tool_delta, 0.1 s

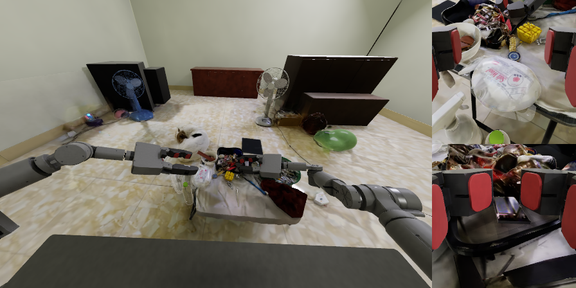R 165 663 613, -84 36 40, 43 0 90, 14. L -137 520 488, 80 50 34, 37 4 -93, 106. Base. Camera 693, 0 62 79, 100 -1 0

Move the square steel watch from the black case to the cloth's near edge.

R502498499501499500491 L500500500500500500500 B500500500
